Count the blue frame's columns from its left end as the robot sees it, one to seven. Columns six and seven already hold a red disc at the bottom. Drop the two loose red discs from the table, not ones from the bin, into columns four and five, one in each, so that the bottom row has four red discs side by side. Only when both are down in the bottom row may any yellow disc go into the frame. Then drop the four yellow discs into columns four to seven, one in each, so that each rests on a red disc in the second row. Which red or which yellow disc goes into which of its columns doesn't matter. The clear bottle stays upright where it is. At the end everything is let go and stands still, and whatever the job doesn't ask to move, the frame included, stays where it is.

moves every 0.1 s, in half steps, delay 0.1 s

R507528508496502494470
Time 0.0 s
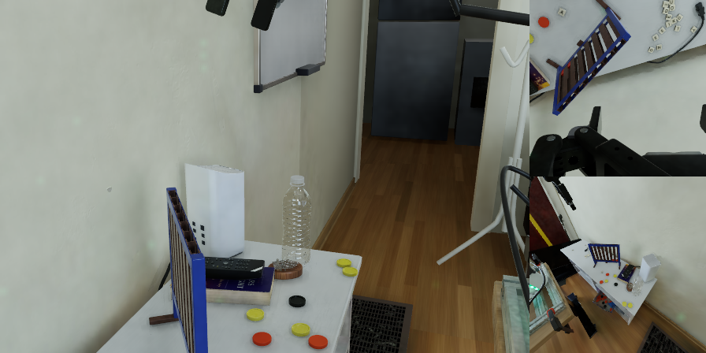C517 R491505399467595498451481415088e621434351

R516556518491506485470
R519564522490506482473
R522574530488510479481
R525578538488510477491
R527584541488512474500
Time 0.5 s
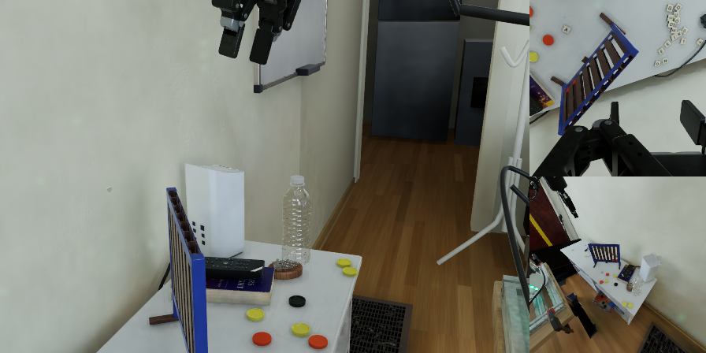C517 R494516401476597493447481418058e616432354

R524568535490510478500
R524570535488510477500
R525570538488512477500
R526576545488512474500
R519560540490510478500
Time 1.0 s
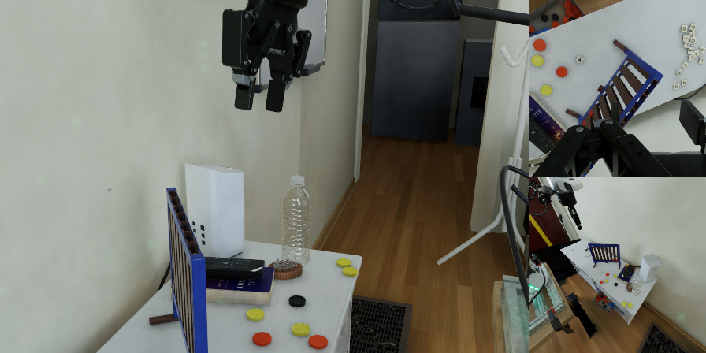C517 R499531406488598486439482423058e605427358

R516562542490512478500
R517566545489512475500
R520574549488514474500
R515560544488512477500
R513564543488514477500
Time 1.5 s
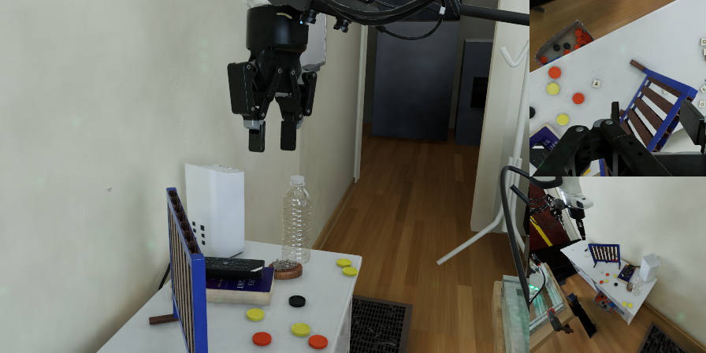C517 R503545411500598480432485429058e592425365

R513568543487514476500
R515574544486516474500
R512562536486516478500
R510564535484516477500
R510568535483518479500
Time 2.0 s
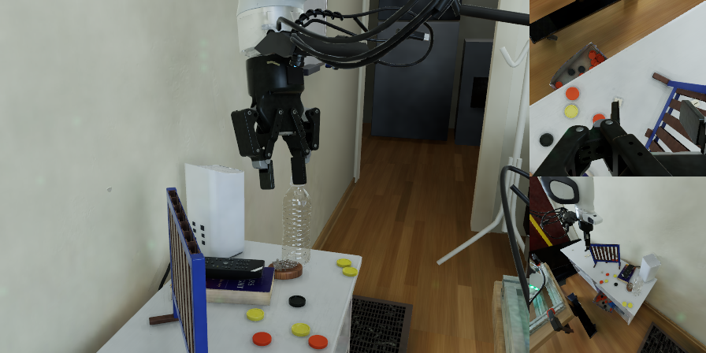C517 R506557417510596474426490434058e577426373

R513574539482520476500
R508562535484516482500
R508566535482516481500
R508570535481516480500
R509576537479516479500
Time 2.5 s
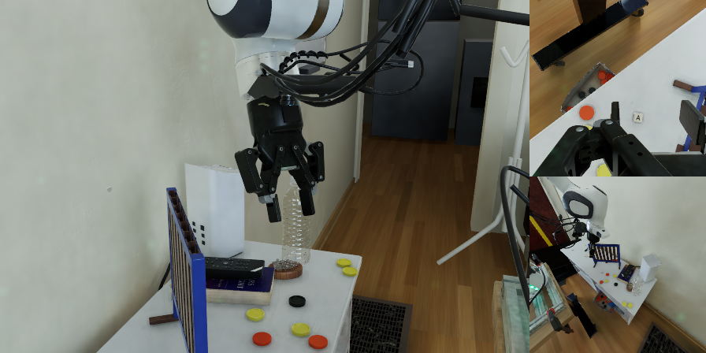C517 R510571422519591463418494443058e561431383

R507564534483514484500
R507568536481512485500
R507572536480512486500
R509578537476514485500
R507564534481512489500
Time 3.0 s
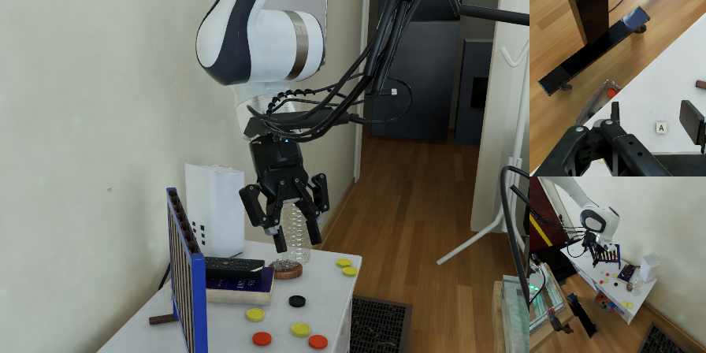C517 R513585427525585453413499451058e547441393

R507570534479510488500
R507572534476510489500
R506580536475512488500
R503566532479510493500
R503572532477510492500
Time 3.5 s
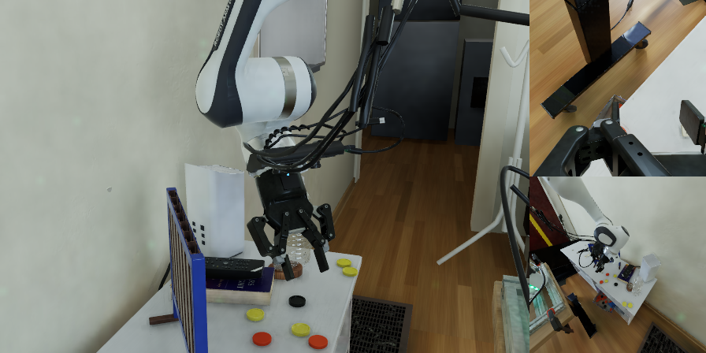C517 R517599432529577443410502457058e537455404

R501574531475510493500
R498578532475510493500
R497568530478510496500
R496564527478508496500
R495554524479506497500
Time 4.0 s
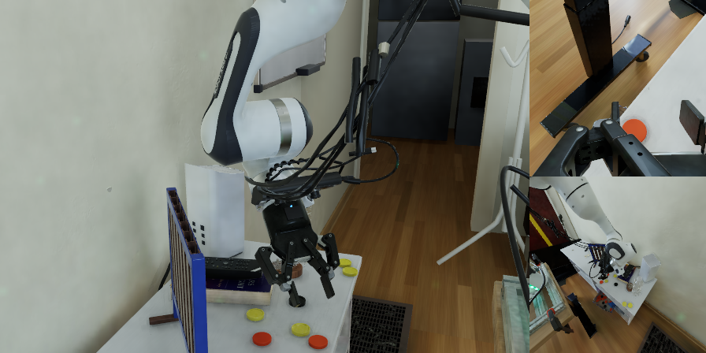C517 R520613436530568433407503462058e532471415

R492544523480506500500
R491538520484506501500
R490530517486504502500
R492522514486504502500
R490516513488504501500
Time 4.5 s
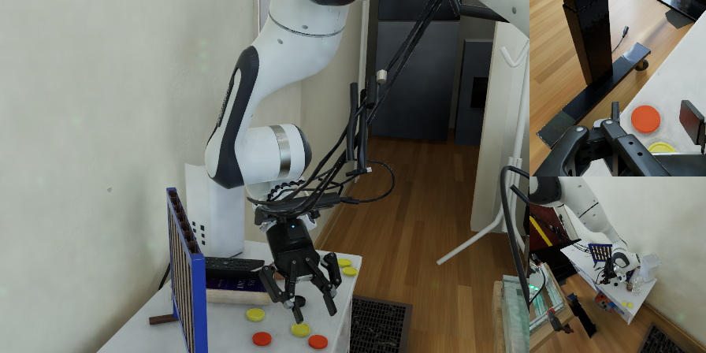C517 R521621439530562427407503464058e532483421

R491514511488504501500
R491514511490504502500
R491514509490504502500
R491510509490504502500
R490504507492504503500
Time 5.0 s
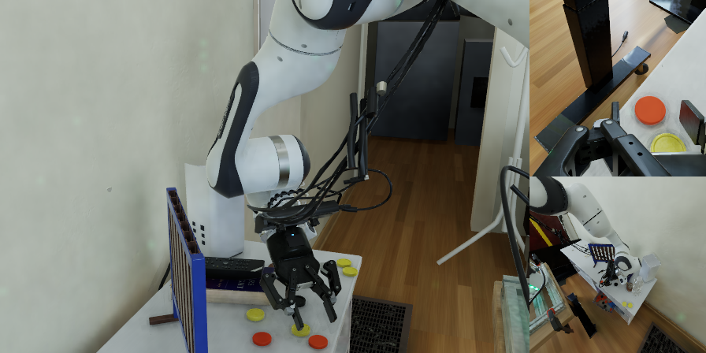C517 R522624440531559425407503464058e532489423

R490498507494504504500
R489494504494504504500
R489490504494504504500
R488490501494504504500
R492494503497504503500
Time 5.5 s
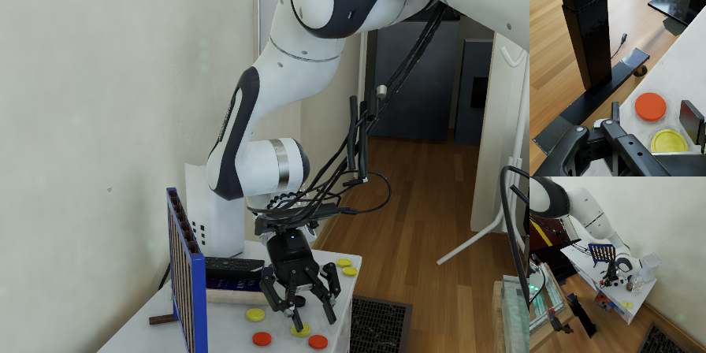C517 R521624440529558424406502465058e532491424

R497498503
hold
hold
hold
hold
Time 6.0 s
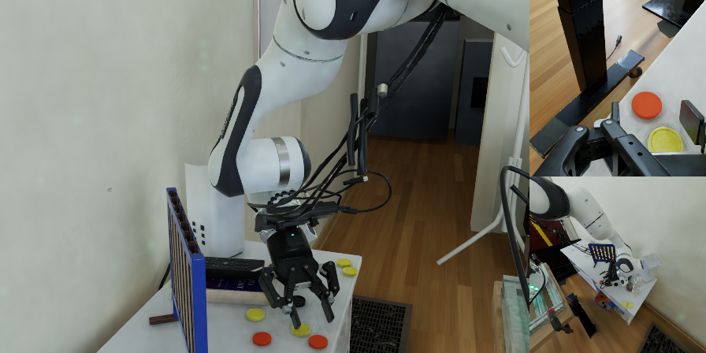C517 R521624441528557423406500466058e533492425

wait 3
R503502488
R506506478
R507506475
R507512475
R508514477
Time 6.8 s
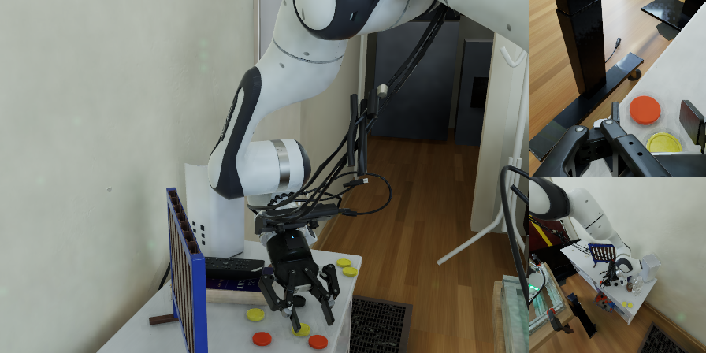C517 R521624439528556422406500466058e533492425

R508518482
R507516485
R505518489
R504520491
R503520493
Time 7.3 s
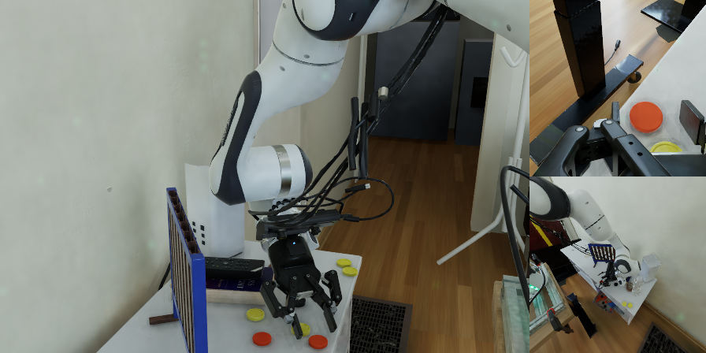C517 R521626437528555422406500467058e533492425

R505518494
R504516495
R503514497
R501512498504498502486
R501510498504498502486
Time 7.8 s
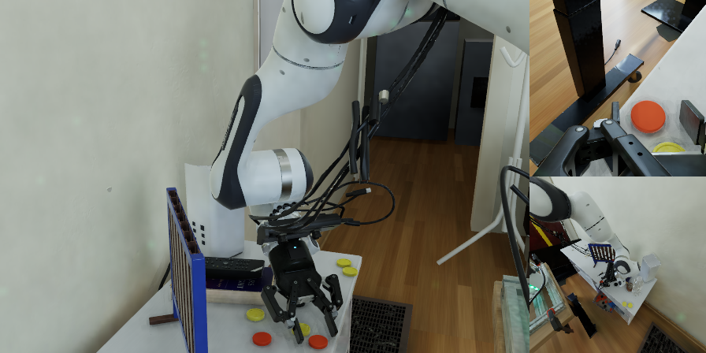C517 R522628436528555421406500467057e533493425

R501510498504498500488
R500510500
R500510500
R501508498
R503506499
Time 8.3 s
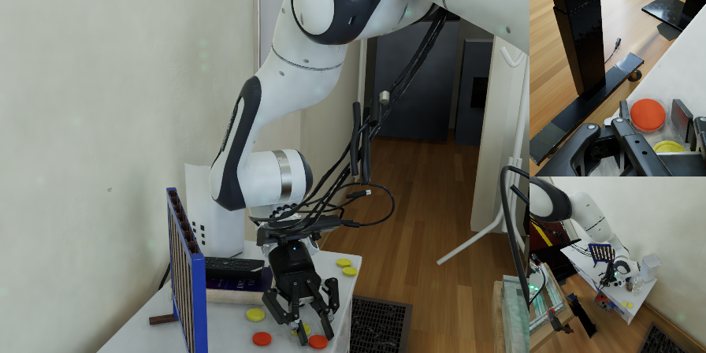C517 R521628436528556422406500466044e532493424

R503504499
R503504499
R503504499
R503504499
R503504499
R503504499
R503504499
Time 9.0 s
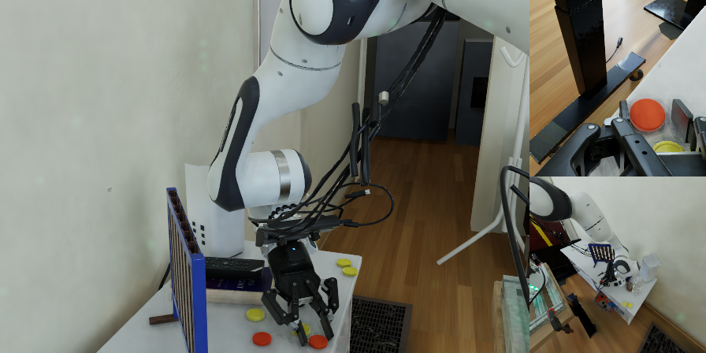C517 R521628436529556422406500465044e532493424

R503504499
R503504499
R503502499502500501460
R503500499502500501460
R503500499502500501460
R505500498502500501468
R505500498500500500470
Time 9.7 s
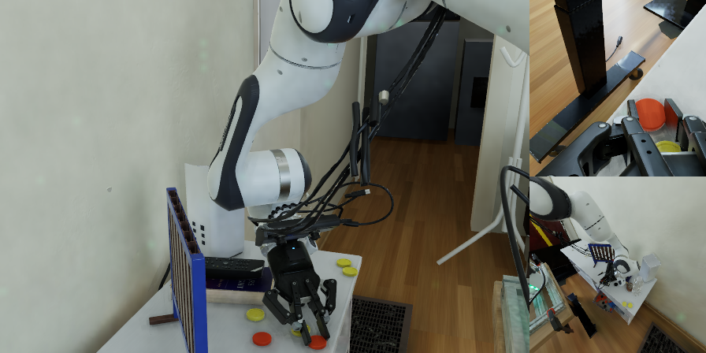C517 R521628436529557423406500465030e532492424

R505500498500500500470
R496484498504494511470
R486468498509488519490
R472442498514482533490
R458418496517478539490
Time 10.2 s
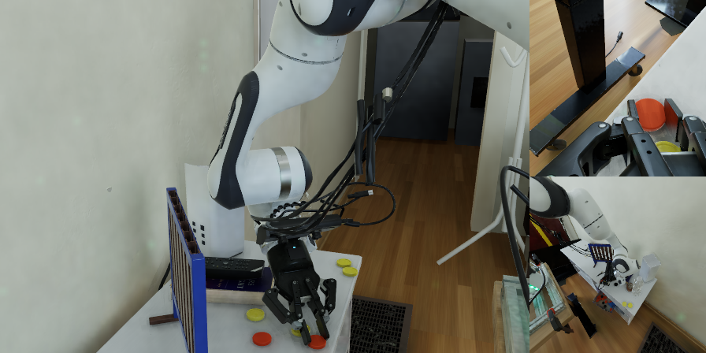C517 R520628436528561426407497462030e532489422

R449388492516476542490
R446366484515474544490
R445354481515472544490
R446348479516472542490
R446350478516470542490
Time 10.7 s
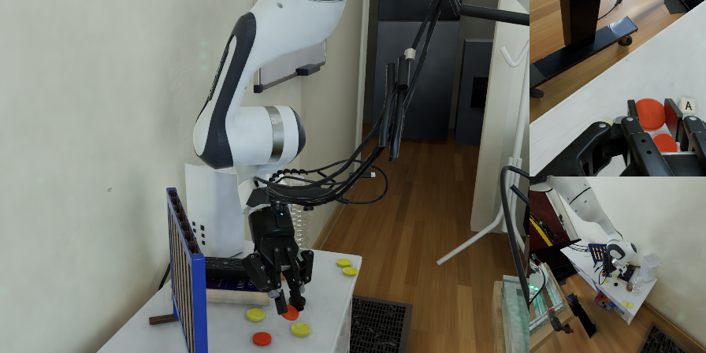C517 R507611437520577440419478445030e535466413

R446352478517468541490
R451364477517468541490
R456372480517468539490
R462386482517466539490
R465396486519466540490
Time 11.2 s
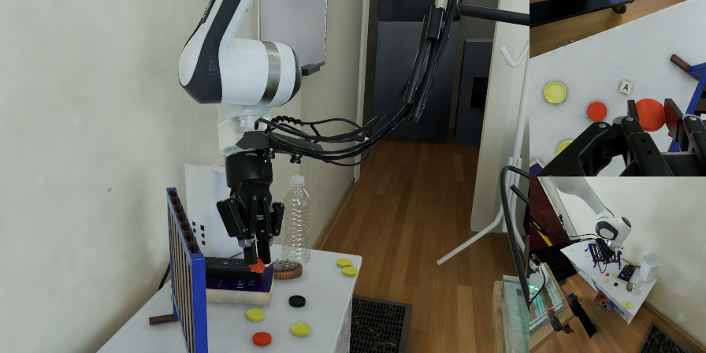C517 R495589435509588453439467428030e544447401

R466406487519466540490
R468414488519468540490
R469420486519468540490
R468426488519468540490
R470430488519466540490
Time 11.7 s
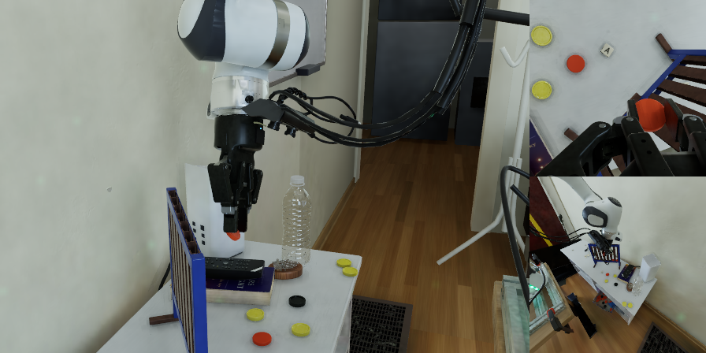C517 R487577434494594466464467413030e553437392

R470434488519466540490
R471438491519466540490
R471442491519466540490
R470446493519466540490
R469448495521466540490
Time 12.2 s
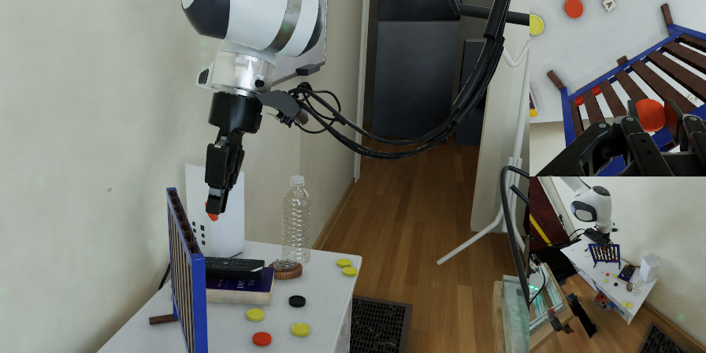C517 R480569433477594476489473404030e559432385

R469452497521466540490
R470456497520466538490
R478464499515474529490
R479470502514476526490
R478472501512478526490
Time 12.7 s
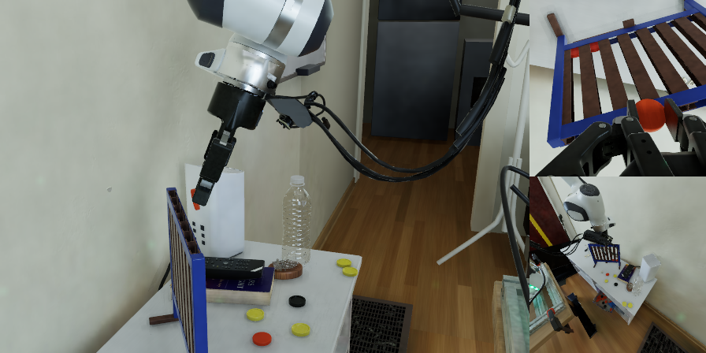C517 R475566432461590482510485402030e561430382

R475474502512478527490
R478476501508482521490
R477478503510482522490
R474482504512480523490
R472484503512478526490
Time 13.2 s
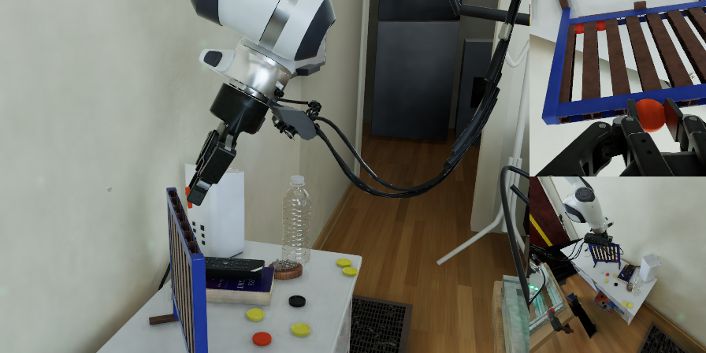C517 R472565432452586484521493402030e561430382

R474486504510480522490
R478488505506486516490
R480486506502490510490
R480486506501494507490
R479484503499494506490
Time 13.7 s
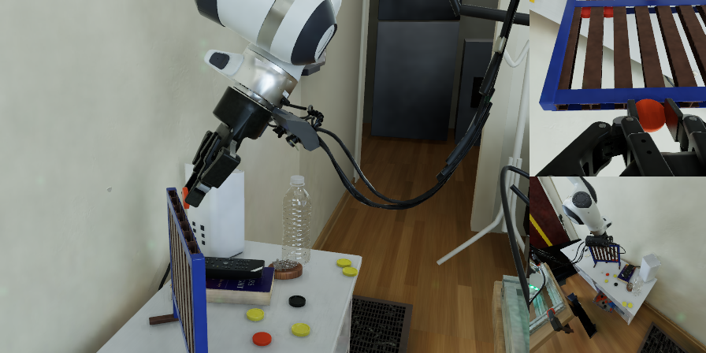C517 R471565432448584484527499404030e561430382

R480484506499494506490
R480484506499496506490
R484486506497498505490
R488492501
R494498499
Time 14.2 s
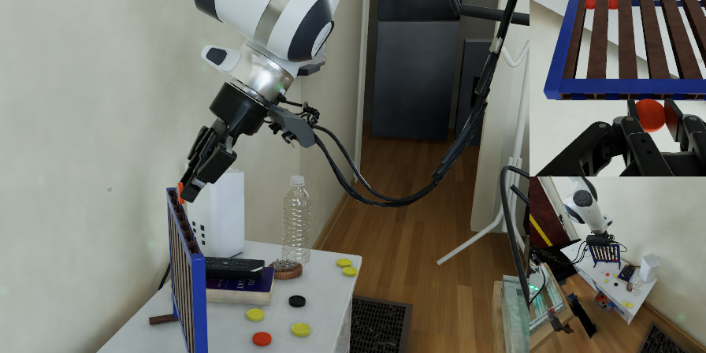C517 R469563433446582484529500404030e561430382

hold
R499504497
hold
hold
hold
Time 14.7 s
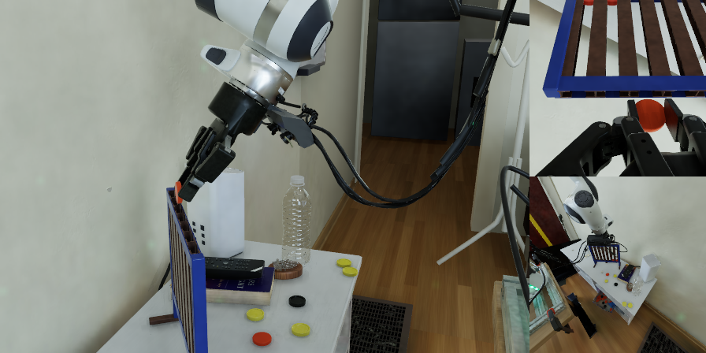C517 R469564433445582483529499404030e561430383

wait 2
R498500499
R497502497
R497506497
R497510497
R498512499
R500512500
R499512502
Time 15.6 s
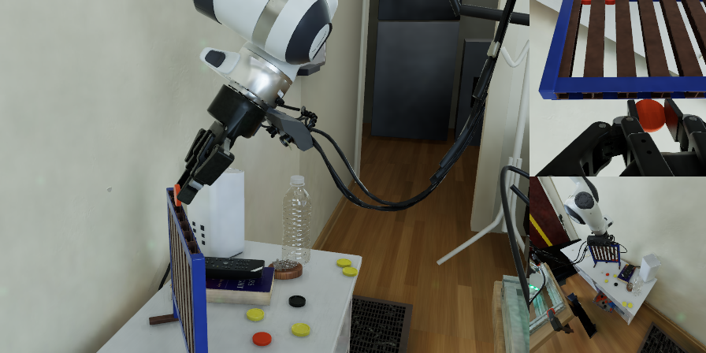C517 R468564432445582482529499404030e561431383

R499512502
R498510504
R498508504
R500504504
R501504503
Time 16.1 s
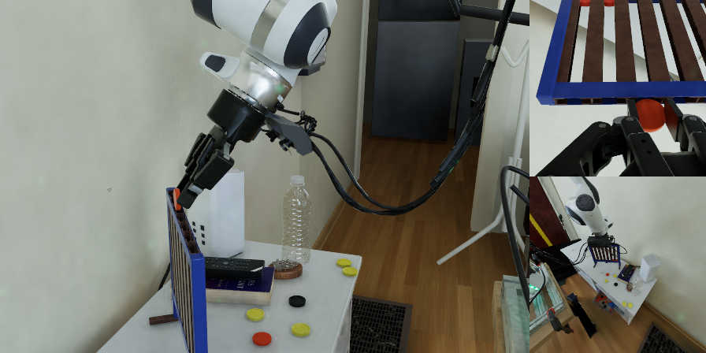C517 R468566432445582482529499404030e560431384

hold
hold
hold
hold
hold
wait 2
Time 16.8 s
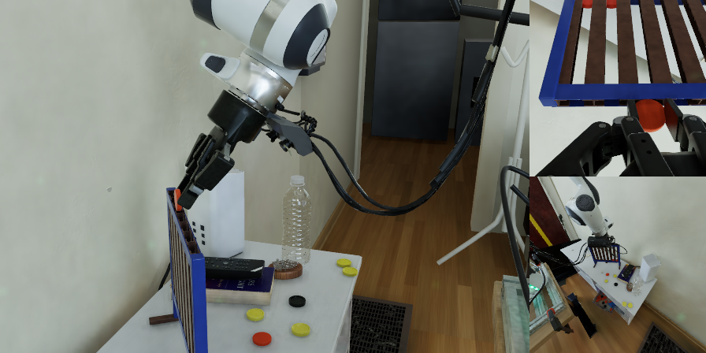C517 R468566432445582483529499404030e559431384

hold
hold
hold
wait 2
R500498500500500500514
R502498501500500500514
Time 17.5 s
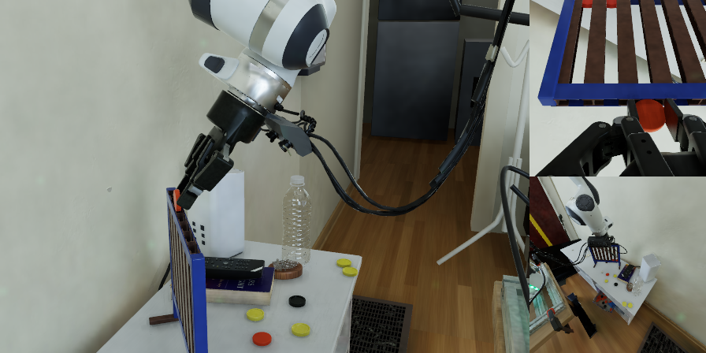C517 R468566432445582483529500404030e559431384

R502498501500500500514
R502498501500500500508
R510488507490510493500
R519478515481522489500
R534482522471532482500
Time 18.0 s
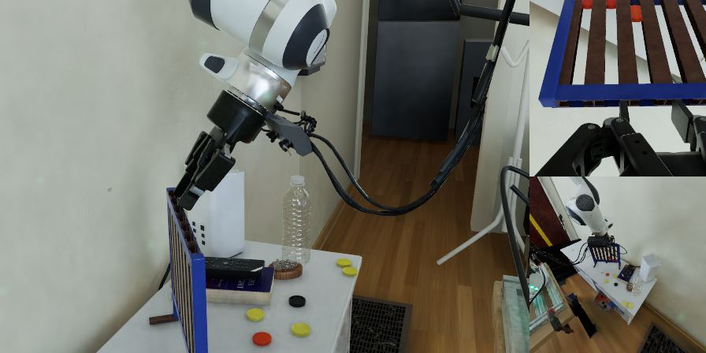C517 R469566433446582483527498404044e559431384

R544484524465536480500
R552502522461536480500
R554518521459538479500
R555536519459538479515
R555554519458536476515
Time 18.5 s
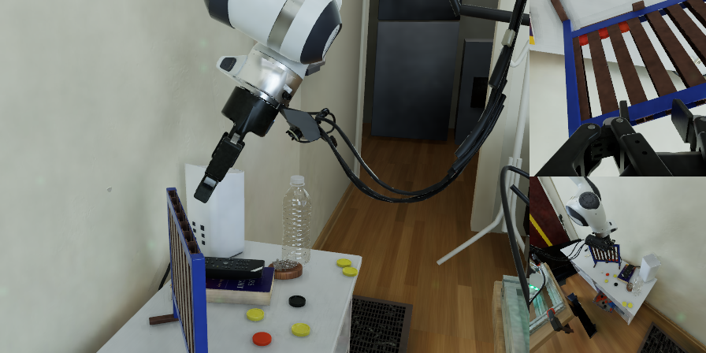C517 R477568438451585479500476403047e560432387

R554568516456534476512
R552578517457534474500
R547582517457534474500
R544584518457534474500
R540582514455534473500
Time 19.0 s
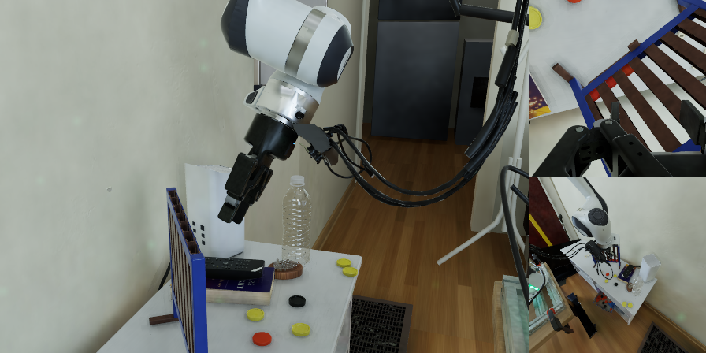C517 R486579441456585471477458412059e556436394

R535578514455534473500
R532572512458536472500
R531568510458536472500
R527562508458536472500
R526558505458536472500
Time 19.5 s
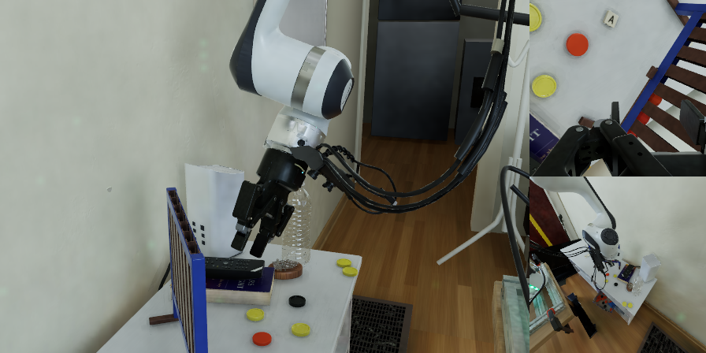C517 R492595442461583460449444435059e549446405

R524552505458536472500
R524550505458536472500
R522546504460536473500
R522544504461538471500
R522540501459538470500
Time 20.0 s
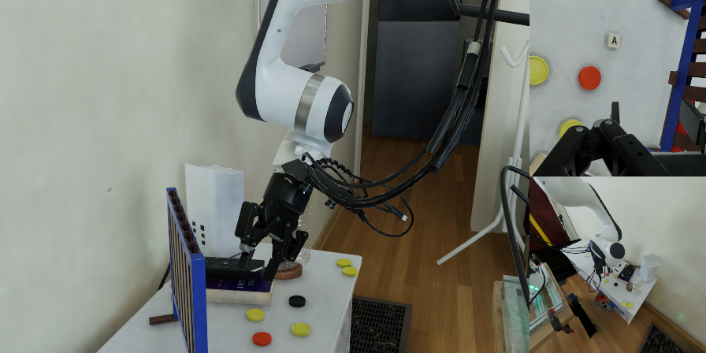C517 R495604443463579452427443462059e545454412

R520536500458538472500
R518534499458538472500
R517532501460538473500
R515530500459540475500
R513528500459540475500
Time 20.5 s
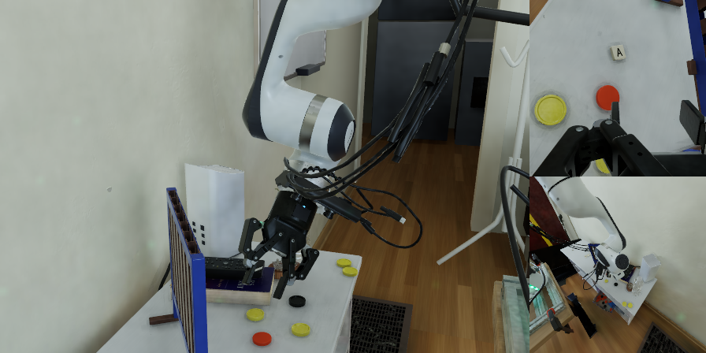C517 R498611443463574445413451492059e543462418

R510526498457542474500
R507526499459544475500
R505524498458544476500
R503522497458544476500
R503520497458544476500
